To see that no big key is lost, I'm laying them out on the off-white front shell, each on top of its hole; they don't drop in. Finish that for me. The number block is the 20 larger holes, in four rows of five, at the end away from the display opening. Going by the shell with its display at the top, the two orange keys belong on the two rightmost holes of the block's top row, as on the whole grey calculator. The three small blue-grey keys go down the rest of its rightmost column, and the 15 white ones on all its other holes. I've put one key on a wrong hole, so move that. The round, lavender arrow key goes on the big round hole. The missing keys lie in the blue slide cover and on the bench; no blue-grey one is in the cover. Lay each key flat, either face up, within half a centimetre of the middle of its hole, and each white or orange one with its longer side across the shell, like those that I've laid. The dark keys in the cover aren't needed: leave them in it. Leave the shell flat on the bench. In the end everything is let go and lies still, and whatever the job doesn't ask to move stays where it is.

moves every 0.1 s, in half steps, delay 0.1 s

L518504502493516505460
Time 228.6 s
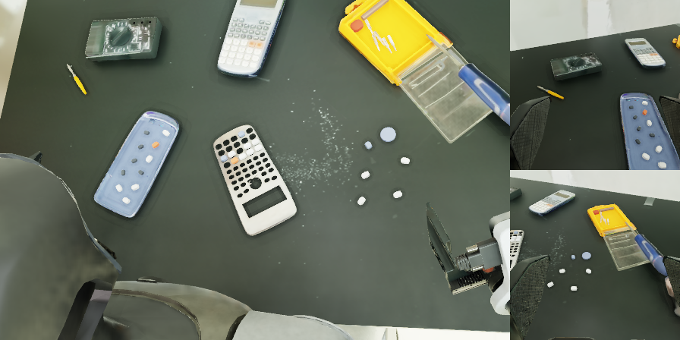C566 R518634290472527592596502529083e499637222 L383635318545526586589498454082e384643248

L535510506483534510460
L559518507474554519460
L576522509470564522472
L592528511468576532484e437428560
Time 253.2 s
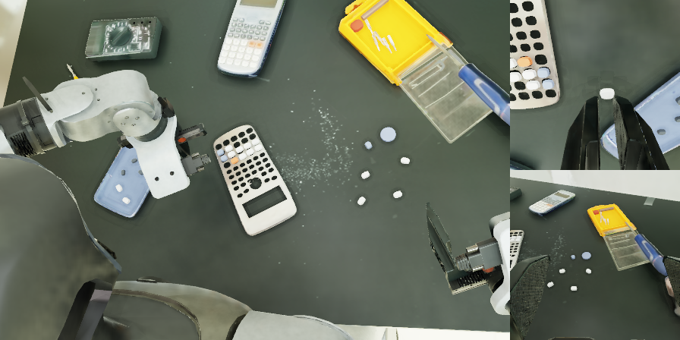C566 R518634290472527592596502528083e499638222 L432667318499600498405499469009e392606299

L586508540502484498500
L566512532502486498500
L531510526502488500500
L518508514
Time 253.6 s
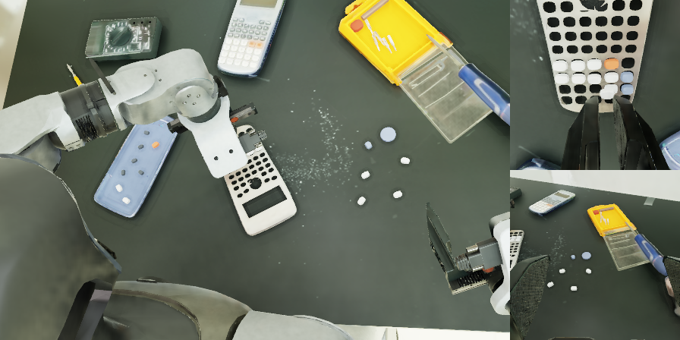C566 R518634290472527592596502528083e499638222 L447670324499600498408499460009e407610303

L503502508
hold
L504496501
L504496501
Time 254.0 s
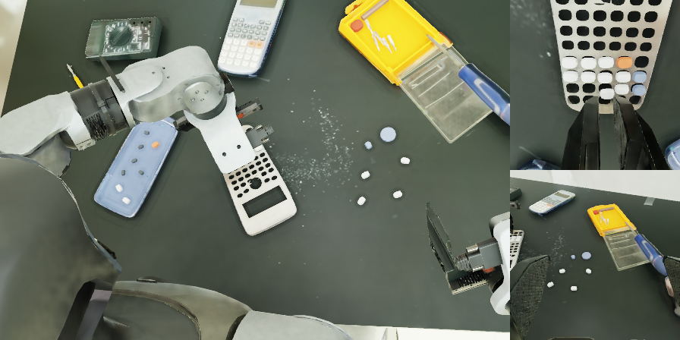C566 R518634290472527592596502528083e499638222 L446671325499600498409498459009e408611303

L504496501
L502496502
L502496502
L502496502
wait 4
L500500500500500500507
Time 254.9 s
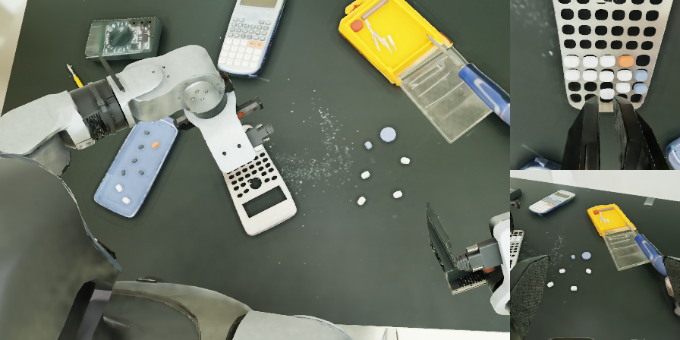C566 R518634290472527592596502528083e499638222 L447670325499600499409498459009e409610303

L500500500500500500507
L500500500500500500505
hold
hold
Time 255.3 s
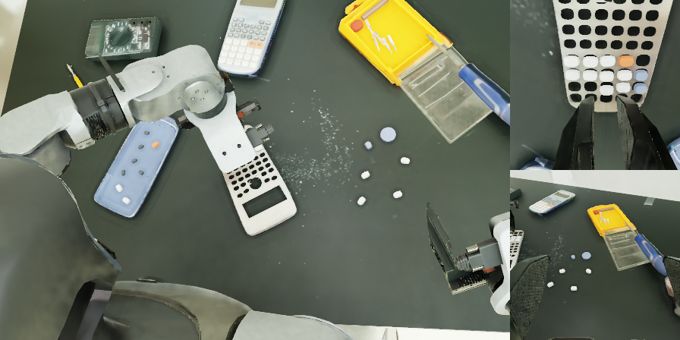C566 R518634290472527592596502528083e499638222 L447670325499600499409498459015e408610303

hold
L500494500
L500486500
L481478490500518498505
L459474481500532498505
L429480462500556498500
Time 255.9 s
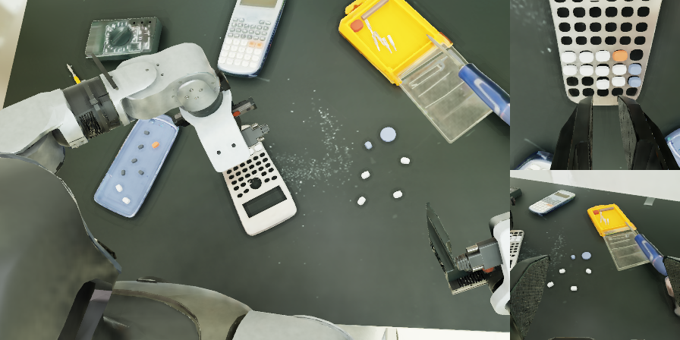C566 R518634290472527592596502528083e499638222 L443667324499600499406499465019e403608302

L407486451500570500500
L386494442500580500500
L381504430496588500500
L384512430496590500500
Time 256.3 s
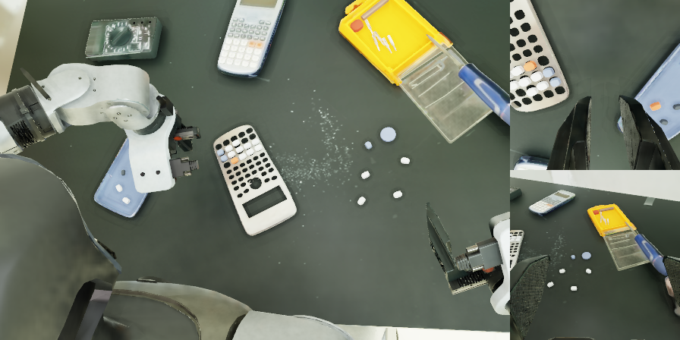C566 R518634290472527592596502528083e499638222 L426664318500600501400500500020e390604298

L387518431494588503500
L409526445496574502500
L427528461496560502500
L461520479498536502500
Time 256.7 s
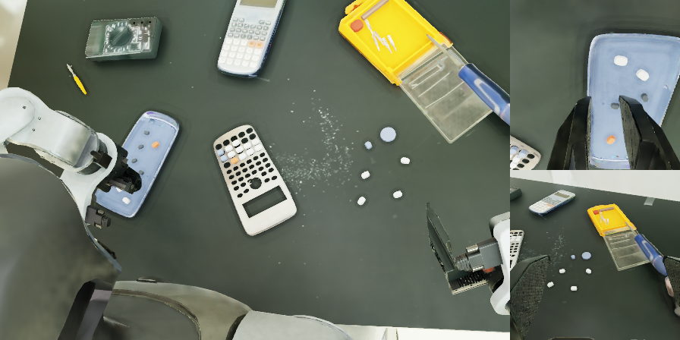C566 R518634290472527592596502528083e499638222 L408667308500600499411500545020e378601290

L479510493500516502500
L495504495
L495504493
L497504492
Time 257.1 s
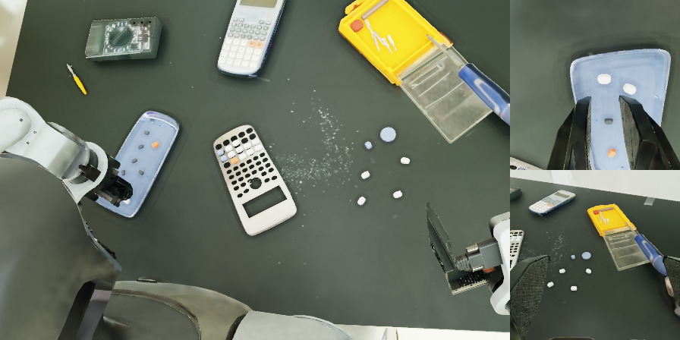C566 R518634290472527592596502528083e499638222 L404668307500600500417499555020e376602288

L497504492
L497504494
L498502496
hold
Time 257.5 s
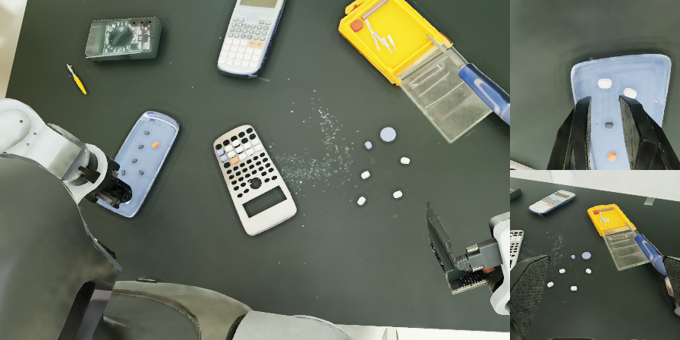C566 R518634290472527592596502528083e499638222 L404669307499600499416500555020e376602288

hold
hold
L500510498
L501518496
L502518498
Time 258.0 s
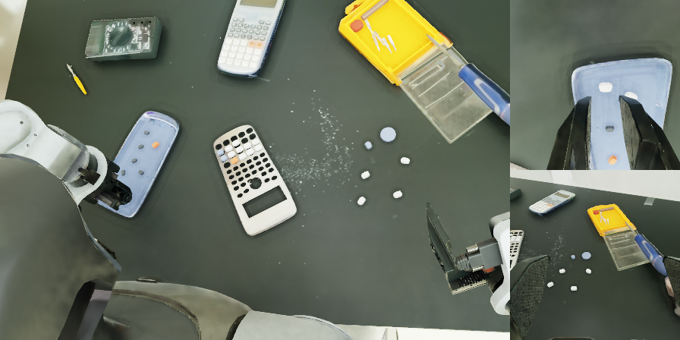C566 R518634290472527592596502528083e499638222 L403670306499600498416500555020e376603288

L504514501
L502508502
L502506500
hold
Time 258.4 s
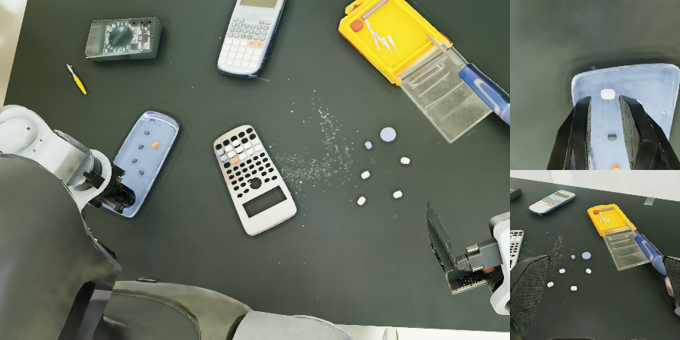C566 R518634290472527592596502528083e499638222 L404672306499600499417500555020e376604288

hold
hold
hold
L500500500500500500487
L500500498500500500487
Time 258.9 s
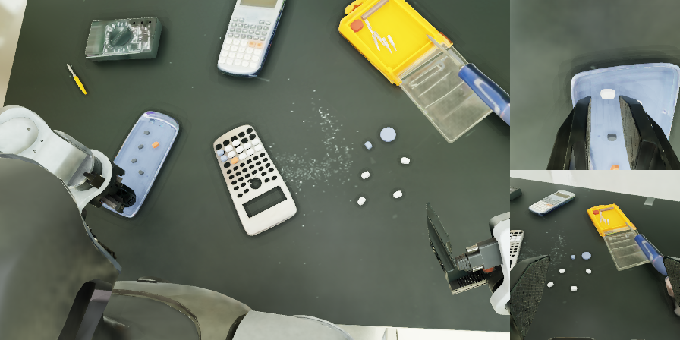C566 R518634290472527592596502528083e499638222 L404672306499600499417500555013e376604288

L500500500500500500494
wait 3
L500492500
L500482500
L521470507498482500500
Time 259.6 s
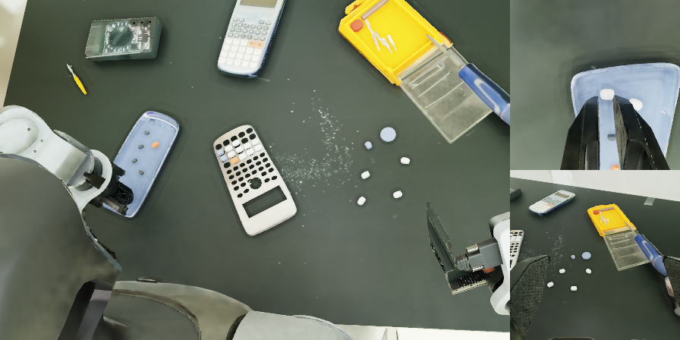C566 R518634290472527592596502528083e499638222 L404671306500600500416500555009e377603289

L540464515498468500500
L582470530498446498500
L606478541498430498500
L629488551496418499500
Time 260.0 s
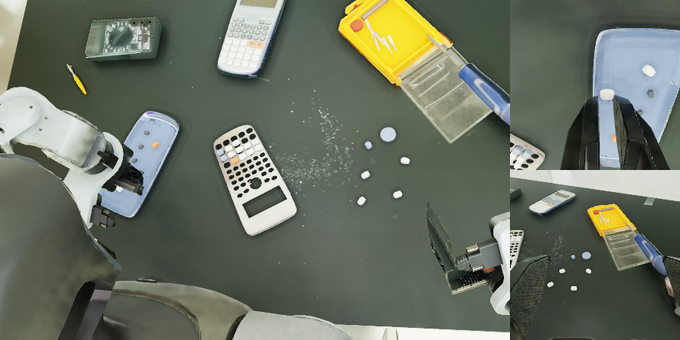C566 R518634290472527592596502528083e499638222 L417666311500600500406500534009e383603294

L628492559496410500500
L628498561498410500500
L619502564500412500500
L600508556502426498500
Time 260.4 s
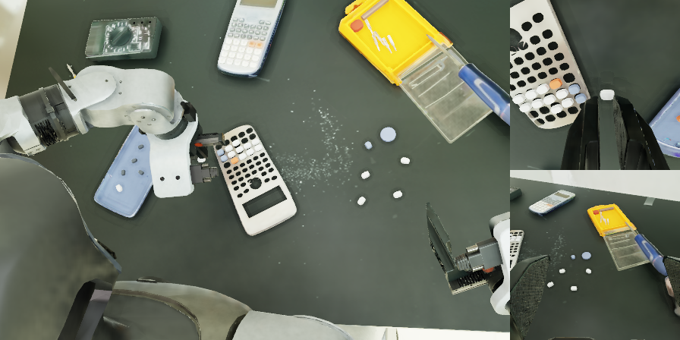C566 R518634290472527592596502528083e499638222 L441668319499600498401498486009e400607302

L580512546504438498500
L537508536504460500500
L515506520502480498500
L501500510502492498500
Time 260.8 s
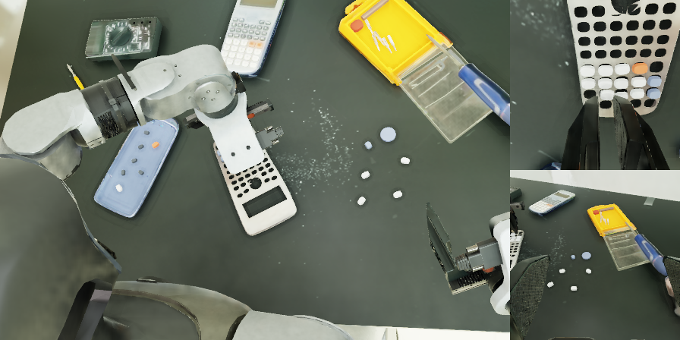C566 R518634290472527592596502528083e499638222 L449671325498600499408498460009e412611303

L506496503
L508494503
L506494503
L506494503
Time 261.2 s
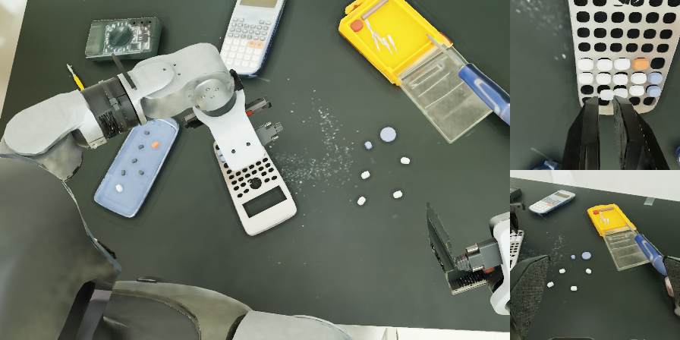C566 R518634290472527592596502528083e499638222 L449671325498600499409498459009e412611303

L506494501
L506494501
L504494503
L502496504
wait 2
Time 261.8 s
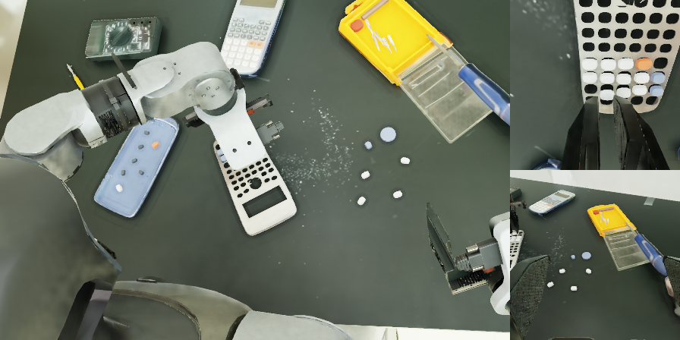C566 R518634290472527592596502528083e499638222 L450670326499600499409499459009e412611303

hold
L500500500500500500507
L500500500500500500507
L502500500500500500505
hold
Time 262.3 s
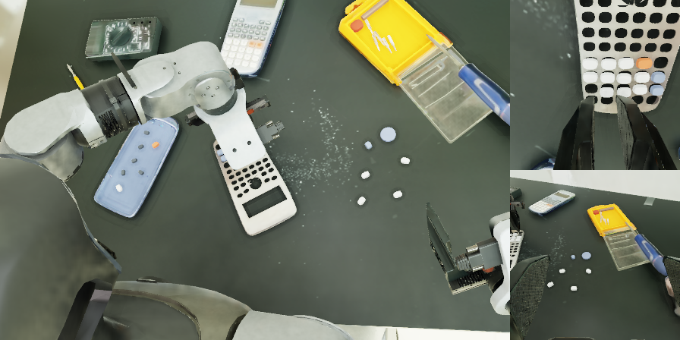C566 R518634290472527592596502528083e499638222 L450670326499600499409499459015e412611303

hold
hold
L500492500
L500486500
L481480494500478500507
